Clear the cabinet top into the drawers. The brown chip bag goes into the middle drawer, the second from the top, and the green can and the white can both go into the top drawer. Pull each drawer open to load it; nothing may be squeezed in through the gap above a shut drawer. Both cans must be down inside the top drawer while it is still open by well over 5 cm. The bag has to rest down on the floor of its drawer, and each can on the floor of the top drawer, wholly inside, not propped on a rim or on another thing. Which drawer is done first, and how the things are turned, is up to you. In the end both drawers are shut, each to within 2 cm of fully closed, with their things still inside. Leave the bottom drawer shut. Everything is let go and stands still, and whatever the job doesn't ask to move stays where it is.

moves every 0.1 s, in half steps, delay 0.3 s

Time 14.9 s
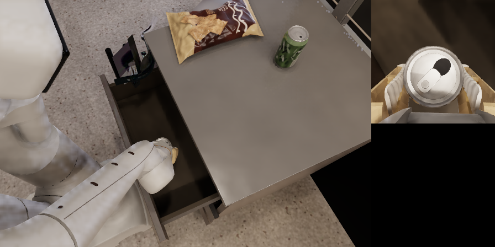C566 R479712321508587549401500516065e420587248

R497510501
R497506501500500500531
R498504499500500500531
R498502499498498499524
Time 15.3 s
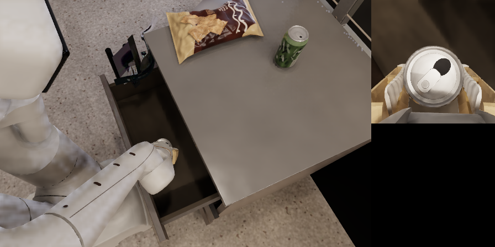C566 R479713321508587549401500516065e422587249

R498502499498498499506
hold
hold
hold
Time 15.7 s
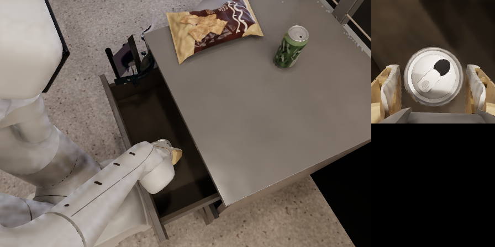C566 R479713322508587549401500516093e422587249

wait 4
R500472496
R500442491
R506406487
R505386483
R506376487
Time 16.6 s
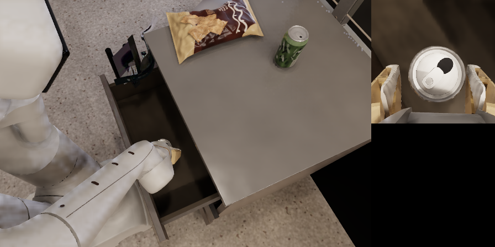C566 R478710321507587549401500515094e418587248

R501376492
R499376497503502497505
R498376499503502497505
R508386506502502496505
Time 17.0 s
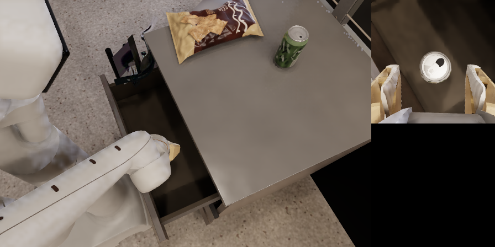C566 R477689318506587548401499515094e400587248

R519396511
R535412520
R550426526
R556450531
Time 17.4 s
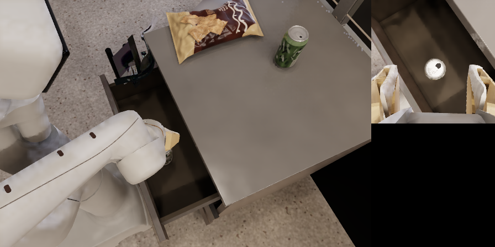C566 R477665318508587549401500516099e391588248

R560466533
R562478534
R564484534
R563488536501498503505
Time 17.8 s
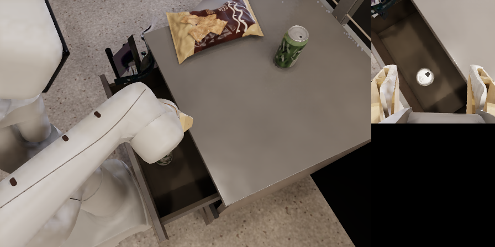C566 R488651324509587549401501516100e402587246

R563488536501498503505
R565488535
R564490534
R564490534
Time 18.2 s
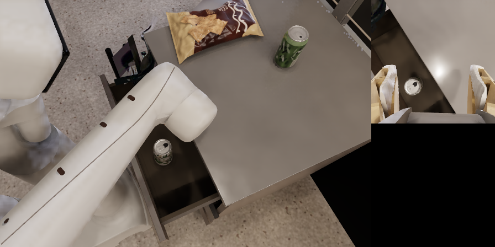C566 R499648330509587549401501516103e417587246

R563490536
R565490535
R565490535
R564490534
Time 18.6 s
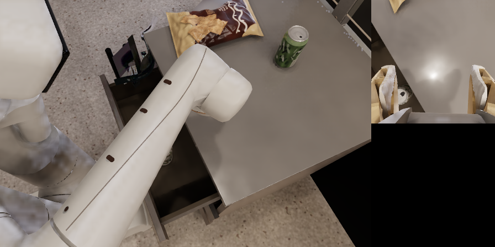C566 R512645337508587549401501516104e433588248

R563490536
R565490537502500501505
R565492537501500503505
R565492535
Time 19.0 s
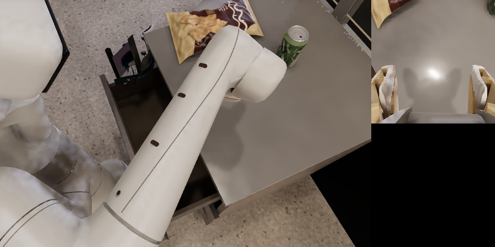C566 R526641345508587549401501515104e450591253

R565492535
R563492536
R565492537
R565492537
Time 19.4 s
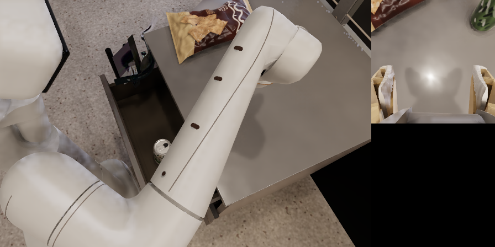C566 R539639352508587550401500515109e463594260

R565492535
R565492535
R565494537
R540500524
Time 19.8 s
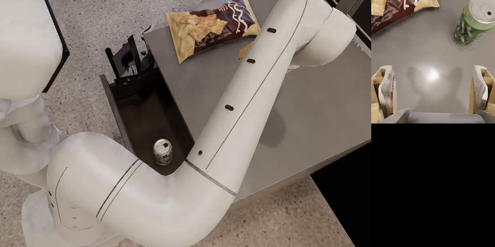C566 R550636358508586550401500516109e474598268

R535502520500500500505
R540496518500502500505
R541498522
R524502515e515506535
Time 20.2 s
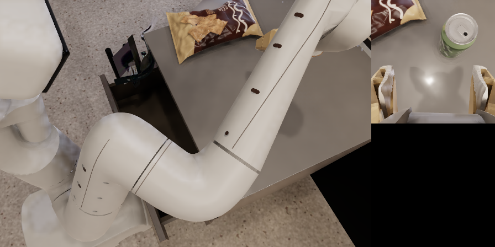C566 R561634363508586550401500515110e484602279

R519500511e509502530
R522498510
R519498511
R516502509
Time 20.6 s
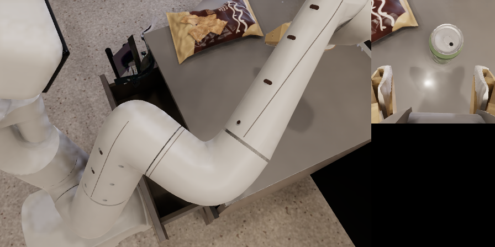C566 R566633367508586550401500516113e489605285

R515502506
R512502507
R510502507e502498521
R509500504e500496520
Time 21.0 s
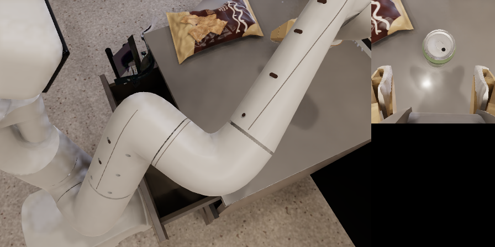C566 R569632368508586550401500516113e491606289

R512502503
R509502504
R505502502
hold
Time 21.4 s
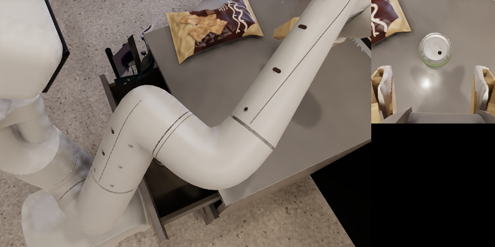C566 R571632369508586550401500516113e492607292

hold
hold
hold
hold
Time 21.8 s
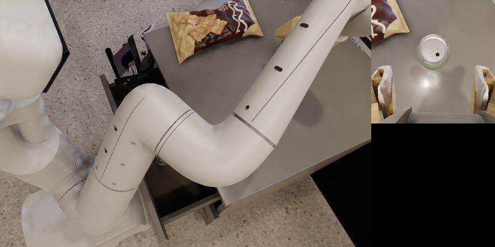C566 R572632370508586550401500516113e492607293

hold
R502526514
R506552527
R503566532498498499500
R506564531
R505564533
R505564533
R503540519
